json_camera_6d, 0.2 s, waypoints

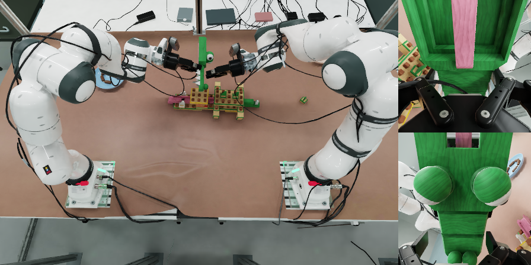R 31 -263 1024, -97 23 4, 2 -10 100, 88. L 10 -292 1030, 96 27 0, -2 10 -100, 82. Camera 1087, -2 -42 -91
{"right": {"position": [0.031, -0.263, 1.024], "rotation": [-0.236, -0.968, -0.088, 0.021, -0.096, 0.995], "gripper": 0.088}, "left": {"position": [0.010, -0.292, 1.030], "rotation": [0.268, -0.958, -0.098, -0.022, 0.096, -0.995], "gripper": 0.082}}

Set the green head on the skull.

{"right": {"position": [0.012, -0.263, 1.033], "rotation": [-0.232, -0.969, -0.079, 0.028, -0.088, 0.996], "gripper": 0.089}, "left": {"position": [0.009, -0.291, 1.028], "rotation": [0.267, -0.959, -0.094, -0.022, 0.091, -0.996], "gripper": 0.042}}
